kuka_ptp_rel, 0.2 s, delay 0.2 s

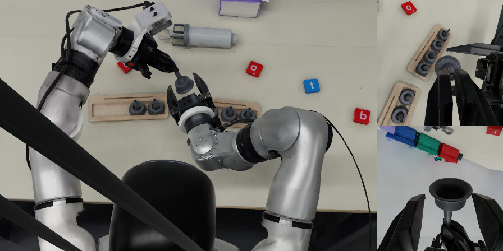R joints -120 -32 137 -23 -73 34 58, 361 10 159, 90 31 -31, -40 86 -32, 49. L joints -107 36 -87 58 -71 48 -76, 376 32 197, 2 -75 -67, -83 -39 41, 6. Camera -77 -31 955, 40 3 -91, 7 -100 0

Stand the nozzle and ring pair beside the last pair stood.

R: PTP_REL {A1 -0.47, A2 -0.95, A3 0.89, A4 -4.09, A5 -2.75, A6 1.25, A7 3.68}
R: GRIP(50.2)
L: PTP_REL {A1 0.38, A2 1.54, A3 -0.63, A4 -1.45, A5 0.75, A6 -1.02, A7 -0.37}
L: GRIP(0.0)
